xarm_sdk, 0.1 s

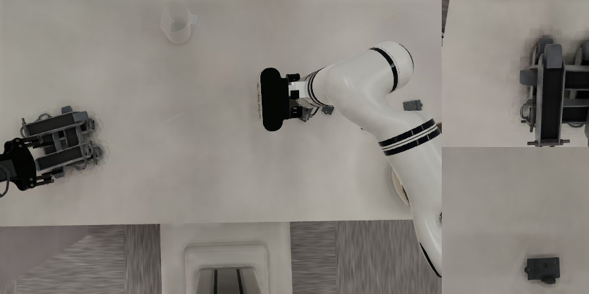R 419 -128 52, 10 9 -99, 99 7 11, 37. L 294 344 142, 16 -35 -92, 96 27 6, 50. Camera 295 20 720, 3 0 -100, -2 -100 0
right.set_servo_cartesian([418.9, -127.7, 51.9, 173.8, -4.5, 94.4])
right.set_gripper_position(508)
left.set_servo_cartesian([293.9, 343.8, 142.4, 176.0, 22.1, 104.3])
left.set_gripper_position(679)

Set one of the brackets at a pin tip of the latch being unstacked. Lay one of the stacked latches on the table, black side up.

right.set_servo_cartesian([417.5, -111.5, 29.2, 174.1, -5.8, 94.0])
right.set_gripper_position(504)
left.set_servo_cartesian([287.4, 380.4, 101.1, 180.1, 23.2, 106.3])
left.set_gripper_position(673)
